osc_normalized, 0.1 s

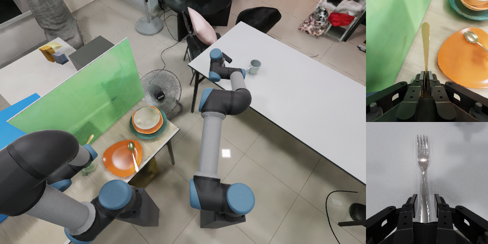R 934 -287 54, 28 -32 -91, -75 -66 0, 28. L 231 539 180, 48 -15 -87, -30 -95 0, 5. Camera -143 -17 1229, 49 1 -87, 3 -100 1

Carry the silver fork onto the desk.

[0.000, 0.000, 0.000, 0.000, 0.000, 0.000, 0.33, -0.148, 0.079, -0.040, 0.001, -0.001, 0.109, 1.00]
